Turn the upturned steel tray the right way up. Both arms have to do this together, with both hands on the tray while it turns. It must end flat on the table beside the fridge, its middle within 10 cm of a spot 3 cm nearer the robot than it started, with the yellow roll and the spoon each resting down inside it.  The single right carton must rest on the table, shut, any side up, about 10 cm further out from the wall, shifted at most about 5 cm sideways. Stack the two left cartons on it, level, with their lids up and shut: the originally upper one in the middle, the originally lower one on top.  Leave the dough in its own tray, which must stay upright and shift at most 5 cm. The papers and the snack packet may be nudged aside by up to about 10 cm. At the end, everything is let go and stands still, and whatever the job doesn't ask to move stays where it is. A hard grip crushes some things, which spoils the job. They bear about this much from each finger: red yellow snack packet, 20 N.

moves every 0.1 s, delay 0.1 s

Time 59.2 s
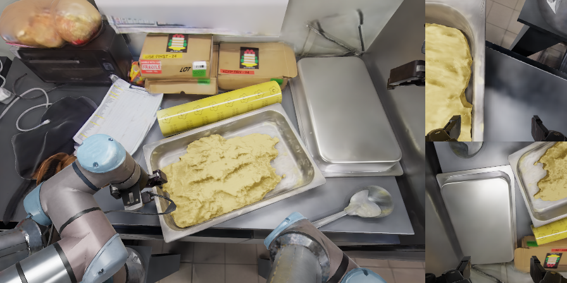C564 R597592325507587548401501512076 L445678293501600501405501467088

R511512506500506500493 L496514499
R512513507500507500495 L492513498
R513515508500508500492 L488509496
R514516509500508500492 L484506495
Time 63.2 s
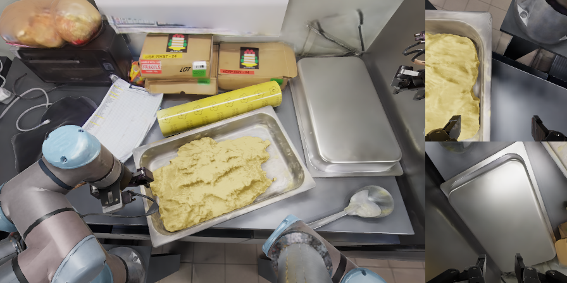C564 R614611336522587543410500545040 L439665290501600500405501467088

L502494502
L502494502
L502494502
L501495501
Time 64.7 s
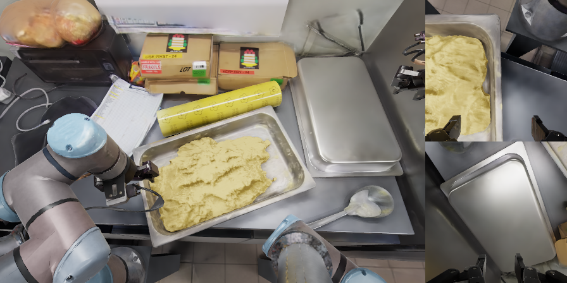C564 R614611336522587543410500545040 L445659295501600501404501474088

L617458560504533499500
L597469548503527499500
L614474549503530499500
L632481549504532498500
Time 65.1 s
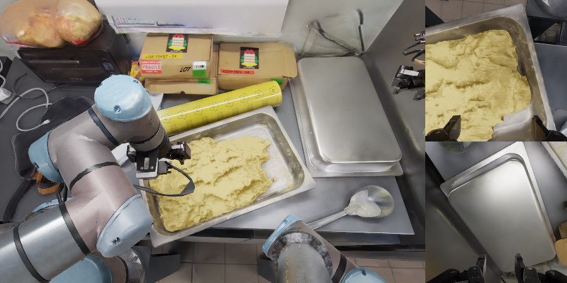C564 R614611336522587543411500545040 L468649308502600503400502497088

L609487538503526499500
L630494538504530498500
L597498526503522499500
L620506525503527499500
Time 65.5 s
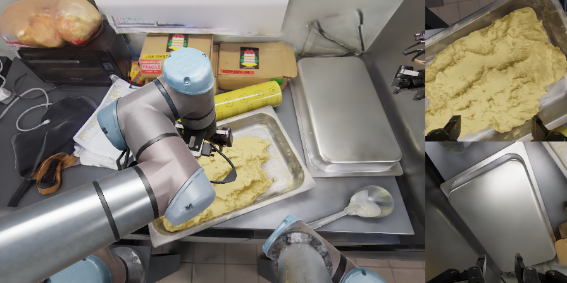C564 R614611336522587543411500545040 L496645318504600505402502521088

L641516522504531499500
L617516516503526499500
L633527511504529499500
L598522505503521499500
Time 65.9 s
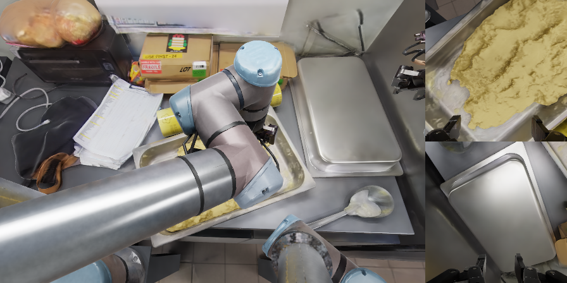C564 R614611336522587543411500545040 L526647324506600507410502543088

L611532501503524499500
L619540495503526499500
L596534494502521499500
L599540490503522499500
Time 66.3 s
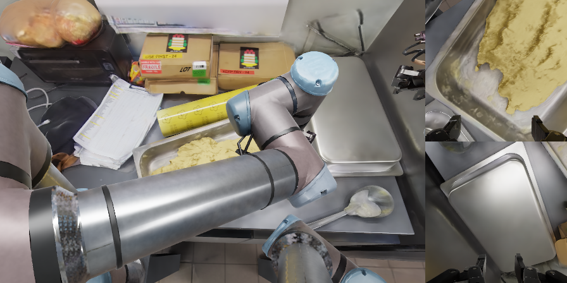C564 R614611336522587543411500545040 L552654325508599508420502560088

L592541487503520499500
L584541485503519499500
L567534487502515499500
L545524490501510500500
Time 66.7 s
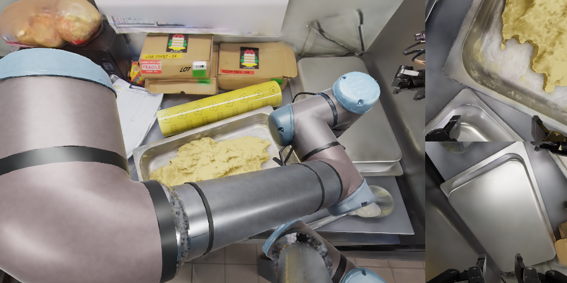C564 R614611336522587543411500545040 L574664322510599509431501573088

L527515494501506500500
L514508496500503500500
L507504498
L503502499
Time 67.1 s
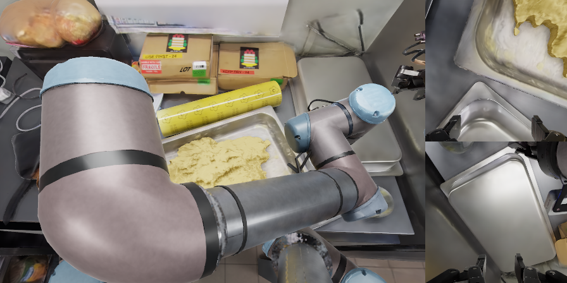C564 R614611336522587543411500545040 L583668321510599509436500577088

L502501499
hold
hold
hold
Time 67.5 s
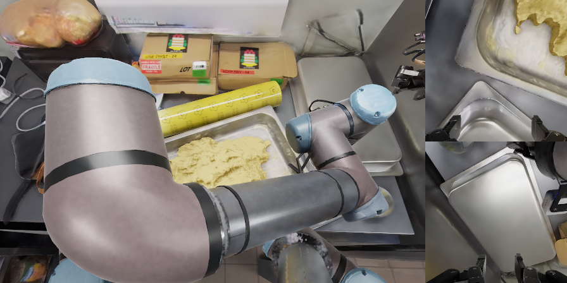C564 R614611336522587543411500545040 L584669320511599508437500577088

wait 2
L499506500
L499512500
L498518501
L498523501
L498524501500501500500
L497525501
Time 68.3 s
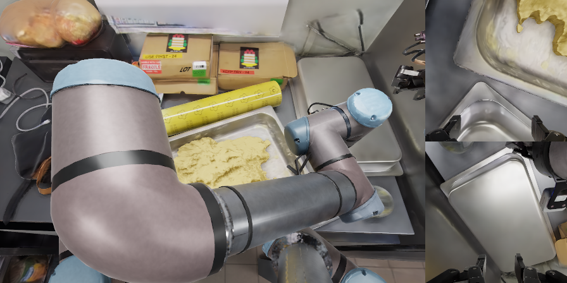C564 R614611336522587543411500545040 L584672320511599508437500577088

L497526501
L497526502
L497526502
L497526502
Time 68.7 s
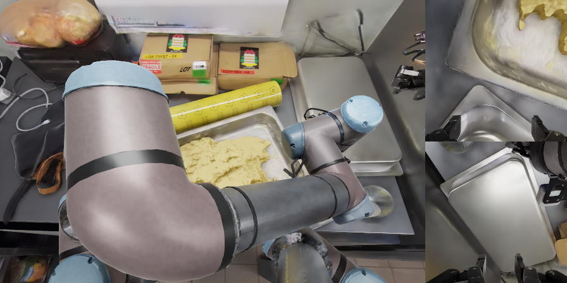C564 R614611336522587543411500545040 L584678320511599508437501578088

L497526502
L497526501
L498526502
L498525502
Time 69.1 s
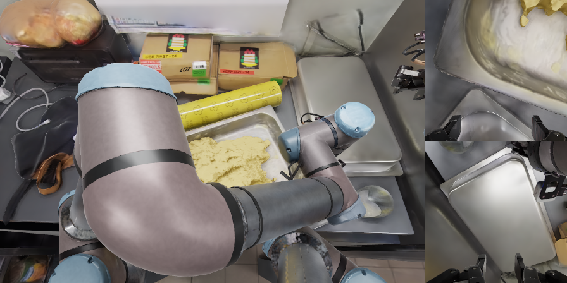C564 R614611336522587543411500545040 L583684321511599508437501578088

L499520502
L500515506
L501510509
L501507509
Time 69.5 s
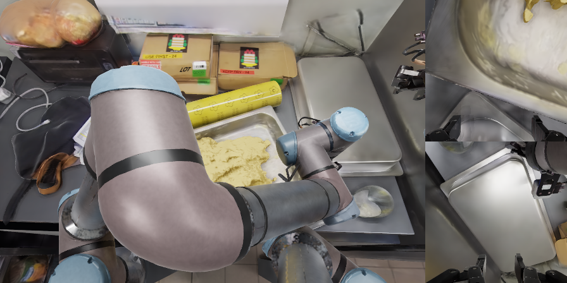C564 R614611336522587543411500545040 L583688321511599508437501578088

L502503512
L502502512
L501501512
L500501512
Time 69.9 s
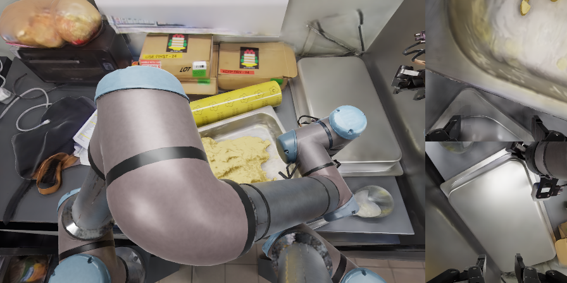C564 R614611336522587543411500545040 L584690323511599508438501578088

L499500512
L499500512
L499500511
L499500510
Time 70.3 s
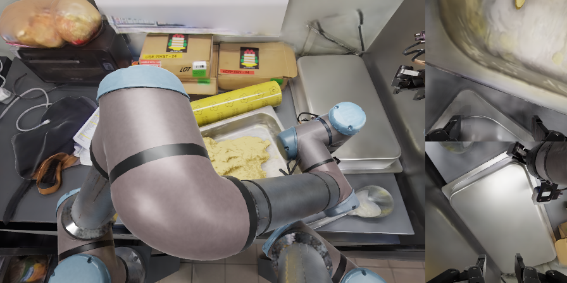C564 R614611336522587543411500545040 L584690326511599508438501578088

L499501510
L499501509
L499501508
L499501508
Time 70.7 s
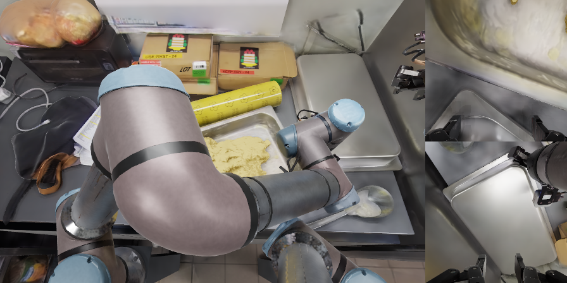C564 R614611336522587543411500545040 L584690327511599508438501578088

L499500507
L499500506
L499500506
L499501505
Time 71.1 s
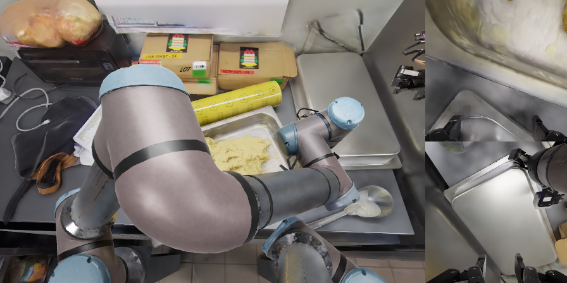C564 R614611336522587543411500545040 L584690329511599508438501578088

L499501506500499500500
L499501506
L499501506
L499500506
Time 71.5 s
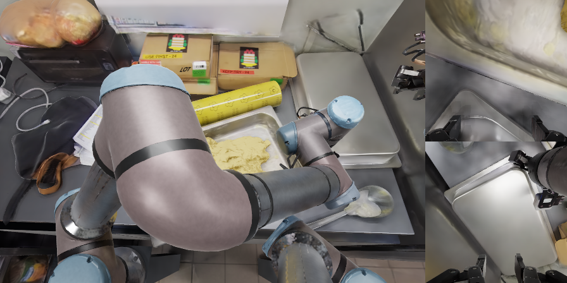C564 R614611336522587543411500545040 L585690330511599508437501578088

L499500505
L499500505
L500500505
L500501505
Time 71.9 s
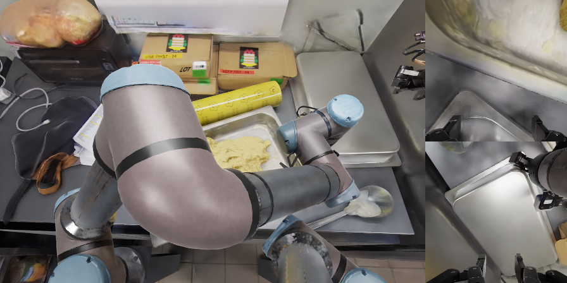C564 R614611336522587543411500545040 L585690331512599508437501578088

L500501505
L500501504
L499501504
L499501504
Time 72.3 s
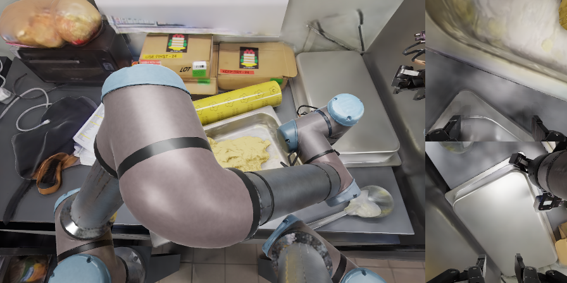C564 R614611336522587543411500545040 L585690331512599508437501578088

L499500504
L499500504
L499500504
L499500504
L499500504
L498500504
L498500504
L499500504
L499500504
L499500504
L499499505
L500499507
L500496507
L500494507499499500500
L500491507
L500489507
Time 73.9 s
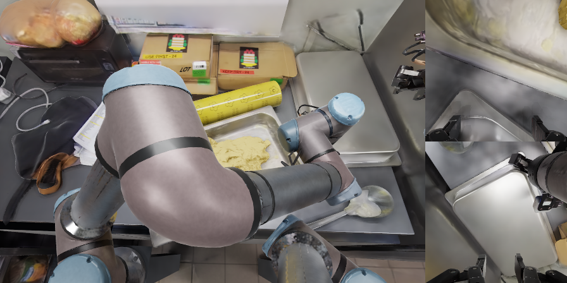C564 R614611336522587543411500545040 L585690331511599507437501578088

L500487507499499500500
L500485507498499499500
L501480507
L501476507497499499500
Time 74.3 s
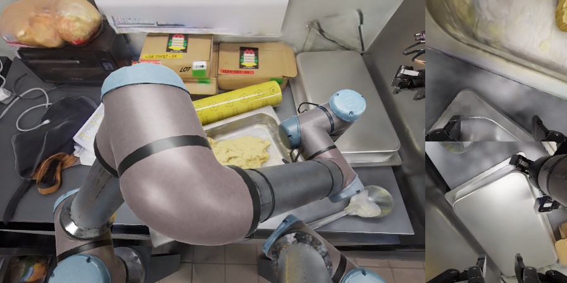C564 R614611336522587543411500545040 L585688331510599505437502578088

L501474508496499499500
L501472508496499499500
L501472509496499499500
L501471509496499498500
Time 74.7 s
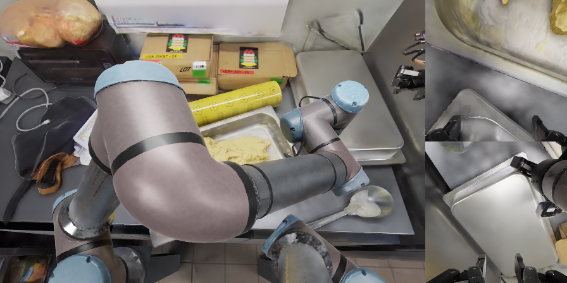C564 R614611336522587543411500545040 L585684331510600501437505578088

L501471510496499498500
L501471510496499498500
L501471510495499499500
L501472511495499499500
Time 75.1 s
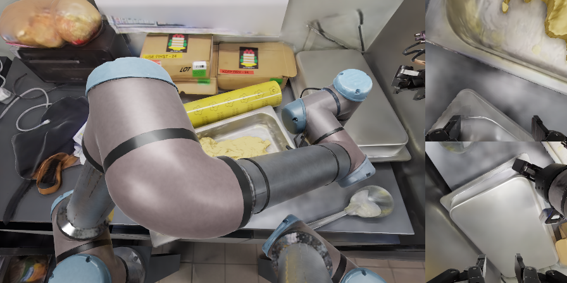C564 R614611336522587543411500545040 L585679332510599497437509577088

L501472511495499499500
L500472512496499499500
R500505496502502508500 L500472512496499499500
R500510493503504515500 L501472512496499499500
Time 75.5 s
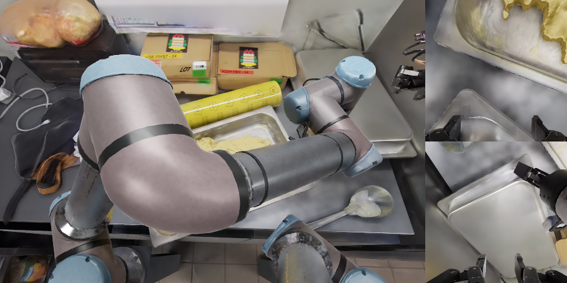C564 R614611336522587543411500545040 L585674332510599492437513577088

R499514490505506522500 L501472512496499499500
R499517488506507526500 L501472513496499499500
R499518487507508529500 L500472513496499499500
R499518487507509530500 L500472513495499499500
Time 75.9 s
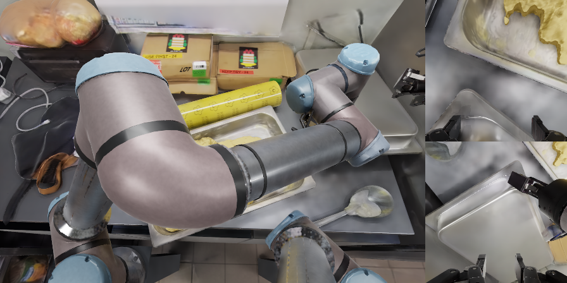C564 R614614334510589545414485548040 L585667333510599487437516576088

R499518487507509530500 L500473513495499499500
R500517487507509530500 L499475513495499499500
R500517487507509530500 L499476513495499499500
R500517487508509531500 L499477513495499499500
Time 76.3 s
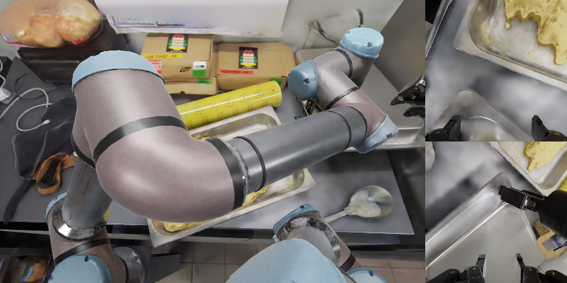C564 R614619330491586550424461553040 L585661334511598483437521575088

R500518487508510531500 L499477514495499499500
R500517487508509530500 L499478514496499499500
R500513490506507523500 L499483513497499500500
R500512491505507522500 L499484513497499500500
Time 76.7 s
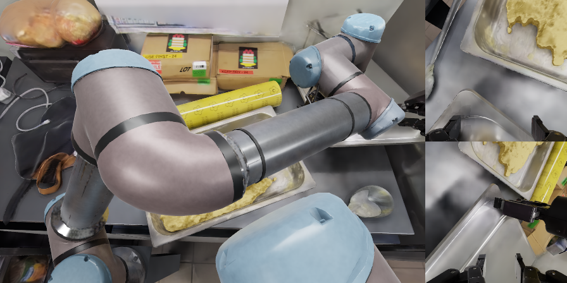C564 R614623327474578556441441555040 L585656336512597478437524574088

R500511491505506520500 L499485512
R500511492504506519500 L499486512497499500500
R500511492504506519500 L499487512
R501510492504506518500 L499487512497500499500
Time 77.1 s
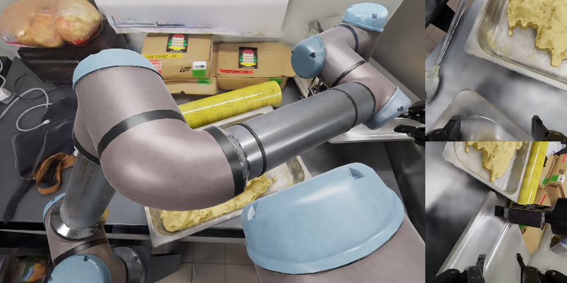C564 R614626325464571561455430555040 L585652337512596475437527573088

R501510493504505517500 L499488512
R501509493504505515500 L499489512
R500508494504504514500 L499490512498499500500
R500507494503504513500 L499492511
